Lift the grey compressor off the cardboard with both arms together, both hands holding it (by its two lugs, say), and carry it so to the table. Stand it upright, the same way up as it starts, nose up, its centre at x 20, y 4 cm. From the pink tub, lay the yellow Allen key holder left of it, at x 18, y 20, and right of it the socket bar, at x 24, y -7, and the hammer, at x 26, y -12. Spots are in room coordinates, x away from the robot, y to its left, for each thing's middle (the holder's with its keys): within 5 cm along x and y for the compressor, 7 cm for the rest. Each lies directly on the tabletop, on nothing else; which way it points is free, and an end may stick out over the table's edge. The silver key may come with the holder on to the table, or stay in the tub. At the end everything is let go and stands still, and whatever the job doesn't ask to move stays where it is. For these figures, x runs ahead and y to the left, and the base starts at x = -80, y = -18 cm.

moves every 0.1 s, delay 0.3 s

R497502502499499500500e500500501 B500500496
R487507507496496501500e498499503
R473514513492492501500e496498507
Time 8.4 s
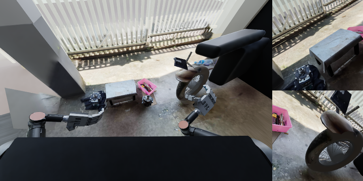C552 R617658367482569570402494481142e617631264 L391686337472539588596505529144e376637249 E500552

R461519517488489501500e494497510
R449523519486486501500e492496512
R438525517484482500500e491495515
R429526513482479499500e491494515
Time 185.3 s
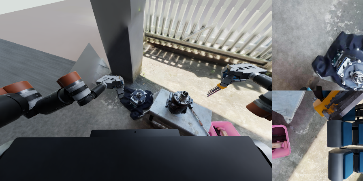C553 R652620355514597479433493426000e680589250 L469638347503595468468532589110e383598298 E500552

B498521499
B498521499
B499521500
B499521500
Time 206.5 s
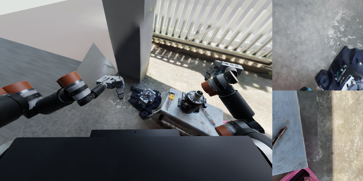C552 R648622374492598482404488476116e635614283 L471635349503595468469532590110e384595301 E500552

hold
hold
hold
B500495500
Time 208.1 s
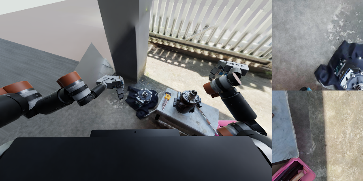C552 R649624373495599486403492478116e634619281 L468639349503595468468532589110e382599301 E500552

B500480500
B500480500
B500479500
B500479500
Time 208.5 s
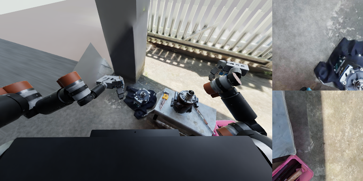C552 R652619372495599486403492477116e638614280 L471634346503595468468532589110e385594298 E500552

B500479500
B501479500
B501479500
B501479500
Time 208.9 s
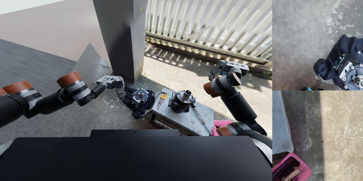C552 R648624375495599486403492476116e634619282 L467639347504595468467532589110e381598298 E500552

B500479500
B500480500
B500480500
B500480500
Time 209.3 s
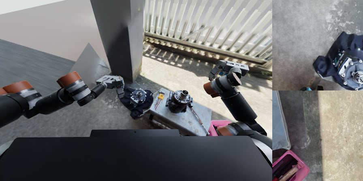C551 R654622377495599486403492477116e640617285 L473637352503595468468532589110e387596304 E500552

B500480500
B500479500
B500479500
B501479500
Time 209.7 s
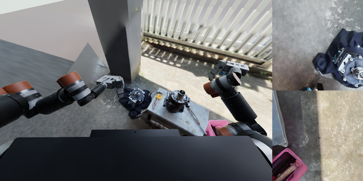C553 R648628372495599486403492478116e633623280 L467643348503595468469532590110e381602301 E500552

B501479500
B501479500
B500484500
B500489500
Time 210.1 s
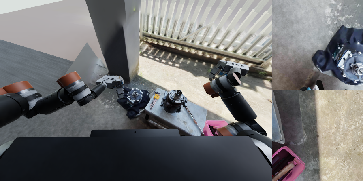C552 R650620375495599486403492478116e635615283 L469635351503595468468532589110e382595303 E500552

B500494500
hold
hold
hold
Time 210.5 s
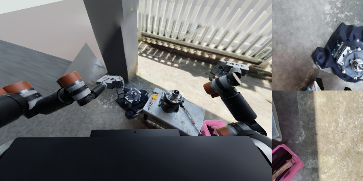C553 R652619371495599486403492478116e637613279 L470633346503595468468532589110e384593298 E500552

R501504499e500502498
R504515494500501501500e501508490
R508530486500503503500e502515479
R512542477500504503500e503521468
R516551468499504503500e504524457
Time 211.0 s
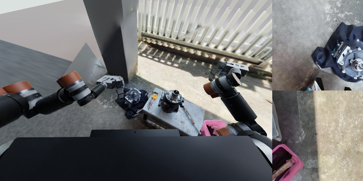C553 R652620371495599486403492478116e637615277 L470633346503595468468532589110e384593298 E500552

R520556459499505503500e504523449
R522557451499506503500e504520441
R524556444498505502500e504515437
R525551438497505500500e505509434
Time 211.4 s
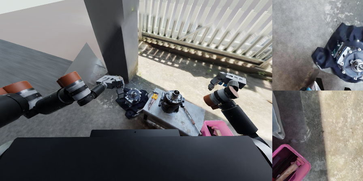C553 R658639360489599487402487484116e638623262 L470633346503595468468532589110e384593298 E500552

R525545435497505499500e504502434
R524536437498504499500e504496437
R522528439497503499500e504491442
R520521444496502498500e503488450
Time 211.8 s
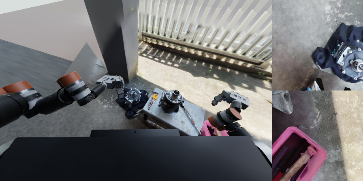C553 R668660336486598488402485492116e641628235 L470633346503595468468532589110e384593298 E500552

R516515454497501498500e502488460
R511510466e501489470
R506506479498500499500e501493483
R502502492e501498495
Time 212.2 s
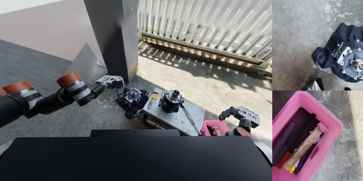C553 R678671311487598485401486496116e642625212 L470633346503595468468532589110e384593298 E500552

hold
hold
hold
hold
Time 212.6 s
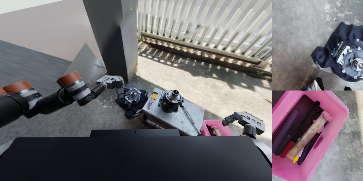C551 R679675308488598483401487497116e640625209 L470636352503595468469532590110e383595305 E500552

R502504502500504501500e496505507
R504513505499513504500e487516525
R499522510497521509500e478524546
R484527516495524513500e472524561
R469524521494521515500e470518566
R463516522494516514500e474510558
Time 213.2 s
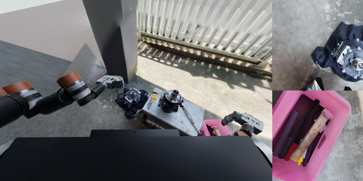C551 R680679309481597483402483512116e636628217 L470636352503595468469532590110e383595305 E500552

R471508516495509510500e484504538
R488502508498502504500e494501515
R498500502
hold
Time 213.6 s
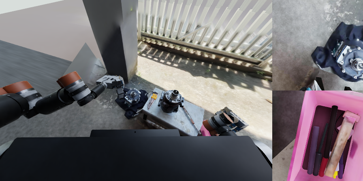C551 R668688315457589482415467541116e626635240 L469636352503595468469532590110e383595304 E500552

hold
hold
R501506500
R502511501
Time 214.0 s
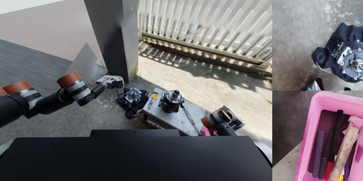C553 R667686312456588482416466542116e626633239 L470633346503595468468532589110e384593298 E500552

R502513501
R502513501
R503513500
R503513500
R503512502501501500500
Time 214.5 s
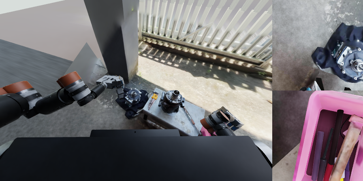C553 R668691313455588482416466542116e627633239 L470633346503595468468532589110e384593298 E500552

R504512503
R503508501
R503502503
R504501505
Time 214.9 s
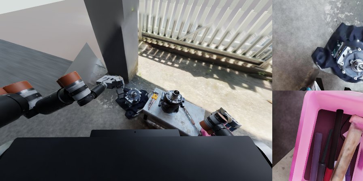C553 R669697314455588483416465542116e627633239 L470633346503595468468532589110e384593298 E500552

R505501506500501500500
R505500507500502500500
R505500507500503500500
R506500507
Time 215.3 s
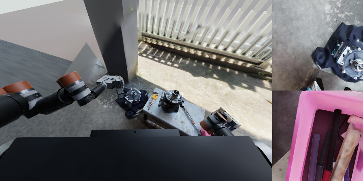C553 R671698315455588483416466543114e628633241 L471633346503595468468532589110e384593298 E500552

R506500507500502500500
R506500507500503500500
R506500507500503500500
R506500507501503500500
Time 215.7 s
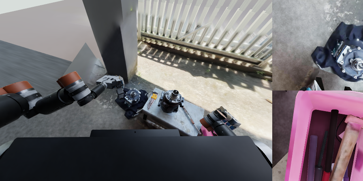C551 R672700322455588485418466546112e626634250 L470635352503595468469532590110e383595305 E500552

R506499507501503500500
R505499507500503500500
R501496503
R498493498
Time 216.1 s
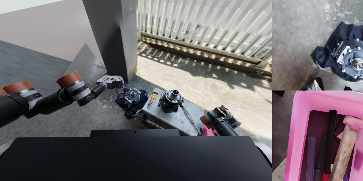C551 R675700324454588487420466550112e627633254 L470635352503595468469532590110e383595305 E500552

R498491496
R498489497
R498488497
R498488496
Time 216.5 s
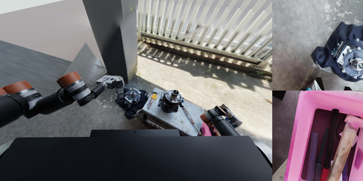C551 R675698325454588488421466552113e627633256 L470635352503595468469532590110e383595305 E500552

R499493498
R500493499
R499488497
R499491498
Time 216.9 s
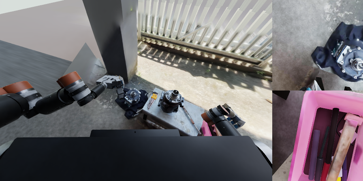C551 R674693323454588488421466552113e627633254 L470635352503595468469532590110e383595305 E500552

R500497500
hold
hold
hold
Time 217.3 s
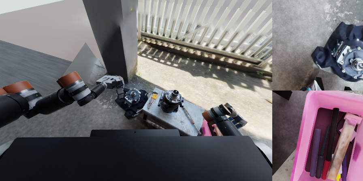C551 R674689323454588488421466552113e627633253 L470636352503595468469532590110e383595305 E500552

R501504492499500498500e499502493
R502512472498501493500e496505474
R500518451498500488500e493507454
R497518441498498487500e491504444
R495513446498498489500e492500449
R496507465498498493500e495498468
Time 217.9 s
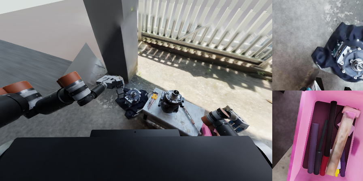C551 R675692315461591488419473552114e626634246 L469636352503595468469532590110e383595305 E500552

R498504485499499497500e498499487
R499501497
hold
hold
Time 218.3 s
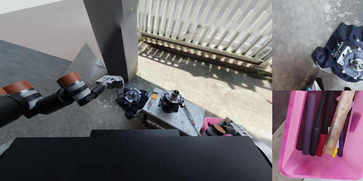C551 R674696296474596486415485551114e623635228 L470636352503595468469532590110e383595305 E500552

hold
hold
R499505497499499501496
R499510493
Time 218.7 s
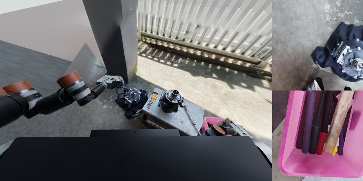C551 R673696296475596486415485551114e623635228 L470636352503595468469532590110e383595305 E500552

R500508493
R500509494500499500496
R500512495500499500495
R499513494
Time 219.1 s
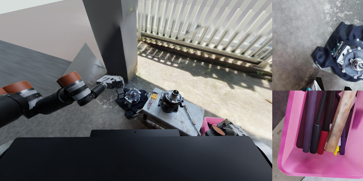C551 R673699295474595485415485550111e623635226 L470636352503595468469532590110e383595305 E500552

R499513494499499500500
R500511495
R500511498
R500513499
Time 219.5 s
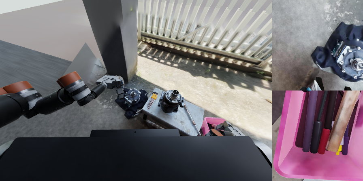C551 R673704292474595484414485549104e623634225 L470636352503595468469532590110e383595305 E500552

R500513500
R500513500
R500509500
R500509500
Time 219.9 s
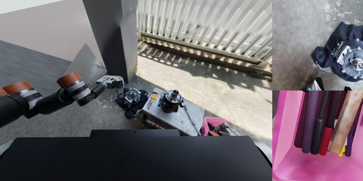C551 R673709291474595484414485549104e623635226 L470635352503595468469532590110e383595305 E500552

R500512500
R500511500500499500500
R500512500
R502513501500498498492
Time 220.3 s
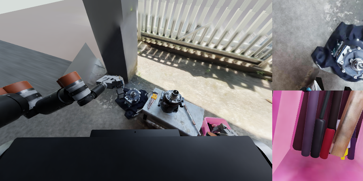C551 R673713291475595484414485549103e623635227 L470635352503595468469532590110e383595305 E500552

R503515502501496496492
R504518503501496495489
R506520503500497495493
R500500500500500500500 B500500500
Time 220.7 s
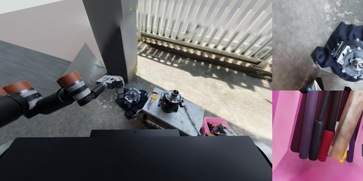C551 R673714292477596485413487547098e623635227 L470635352503595468469532590110e383595305 E500552

R500500500500500500500 B500500500
R499495504
hold
hold
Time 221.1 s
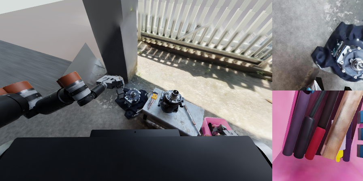C551 R675714291481597487412489546085e623635227 L470636352503595468469532590110e383595305 E500552

hold
hold
R501501499
R501501499501501499500
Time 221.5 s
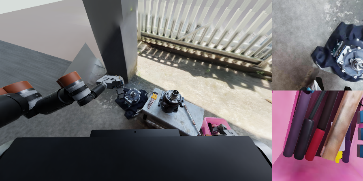C551 R675713292481597487412489546085e623635227 L470636352503595468469532590110e383595305 E500552

R501502499503502499500
R502504500503502499500
R502506499502502499500
R500506500
R500507500
R500508500500500499500
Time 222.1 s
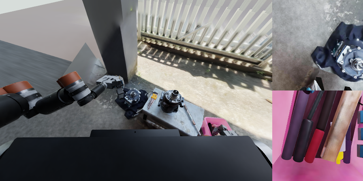C551 R675715292482598492413488548085e623635228 L470636352503595468469532590110e383595305 E500552

R500507501500499498500
R500505503499497499500
R501503504499496499493
R502502504499497498493
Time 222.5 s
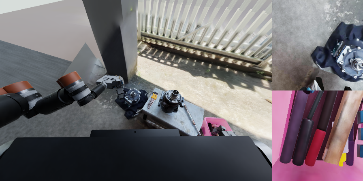C551 R676718292483598492413489548085e622635230 L470635352503595468469532590110e383595305 E500552

R501503504499497498493
R501503504499496498495
R502502504499497498494
R502502504500499499494
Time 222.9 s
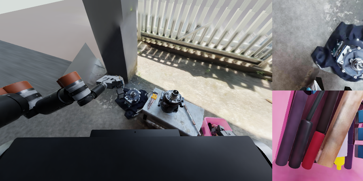C551 R676719293486599490411492544077e622635231 L470635352503595468469532590110e383595305 E500552

R501502504
R501502503500499499493
R501502503500499499493
R501502503500499499500
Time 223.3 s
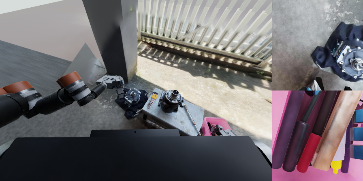C551 R677720295489599489409494541066e623635233 L470635352503595468469532590110e383595305 E500552

R501501503
R501501502500499499493
R501502502500499499493
R501502502
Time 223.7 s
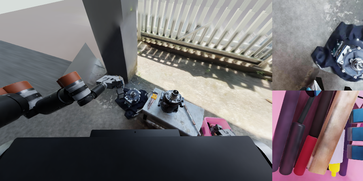C551 R677721296490599489409495540058e623635235 L470635352503595468469532590110e383595305 E500552

R501501502
R501501502
R500502502500500499493
R500502501500500499493
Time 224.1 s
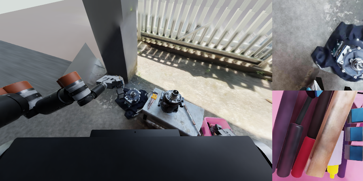C551 R678722297491599489408496539050e622635236 L470635352503595468469532590110e383595305 E500552

R501502501
R501502501
R501501501500500499494
R501502501500500499494
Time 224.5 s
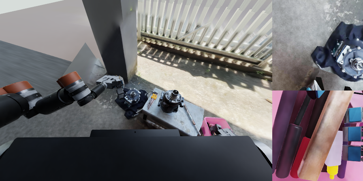C551 R678722297492599489408497539042e622635238 L470635352503595468469532590110e383595305 E500552

R501503500
R500501501500500500493
R500500501500500500493
R500500500501500500491
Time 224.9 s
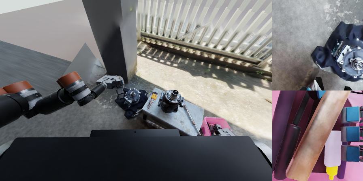C551 R679723297493599489408498539035e622635239 L470635352503595468469532590110e383595305 E500552

R500500500501500500491
hold
hold
hold
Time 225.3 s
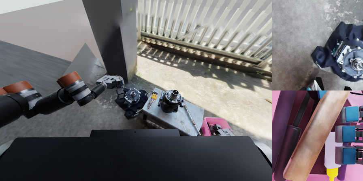C551 R678723298493599490408498539021e622635239 L470635352503595468469532590110e383595305 E500552

hold
R500500500500500500493
R500500500500500500493
hold
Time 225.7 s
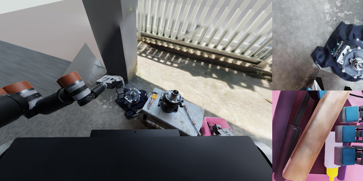C551 R678723297493599489408498539021e622635239 L470635352503595468469532590110e383595305 E500552

hold
hold
hold
hold
